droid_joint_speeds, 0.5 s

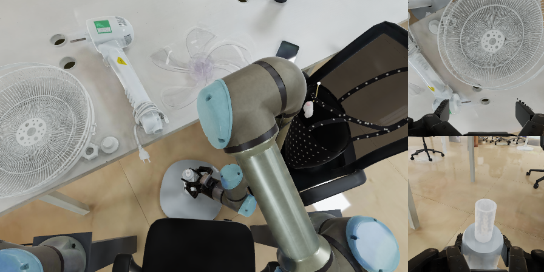R joints 116 -27 131 -67 68 -14, 277 10 507, 51 65 -56, 78 -62 0, 50. L joints 72 -128 113 -102 -83 -15, 363 442 1166, 47 -1 -88, 1 100 0, 87. Camera 69 -2 1510, 36 -7 -93, -9 -100 4

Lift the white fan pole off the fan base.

[0.48, -0.27, -0.20, 0.43, 0.25, 0.18, 0.89, 0.00, 0.00, 0.00, 0.00, 0.00, 0.00, 0.00]
